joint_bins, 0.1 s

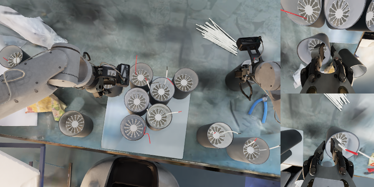R joints -20 -40 19 -73 -17 8 62, 548 -326 131, 33 9 -94, 26 -97 0, 16. L joints 26 -42 -20 -99 26 -36 -64, 401 150 160, 4 -33 -94, -99 -12 0, 17. Camera 239 7 928, 21 3 -98, 16 -99 0

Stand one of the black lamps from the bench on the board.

128 128 128 128 128 128 128 0 130 126 129 128 130 130 129 0
